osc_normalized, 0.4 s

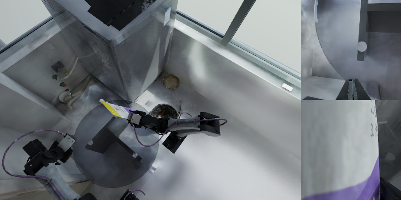R 299 -161 174, 94 19 -30, 29 -88 36, 49. L 415 179 240, 21 -43 -88, -98 -7 -20, 0. Camera 11 -11 1116, 25 -31 -92, -78 -63 0

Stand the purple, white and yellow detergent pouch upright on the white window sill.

[-0.020, -0.045, -0.083, 0.276, 0.075, -0.078, 0.79, 0.002, 0.008, -0.004, 0.006, 0.002, -0.005, 1.00]
